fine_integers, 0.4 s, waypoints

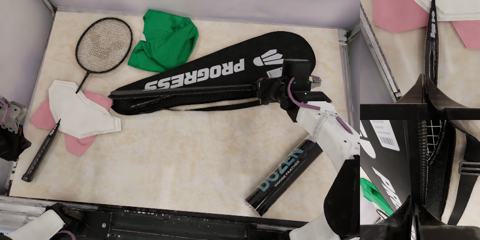R 482 -212 60, 55 8 -83, -82 -13 -56, 2. L 213 476 93, 49 -11 -86, -28 -96 -4, 0. Camera 149 3 776, 25 3 -97, 10 -99 -1
48194,-21220,6027,-20102,17226,-5254,165,21345,47565,9310,29624,-4434,8076,0

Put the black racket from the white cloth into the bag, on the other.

48194,-21220,6027,-20117,17242,-5241,0,20883,46474,9160,29153,-4322,7898,0
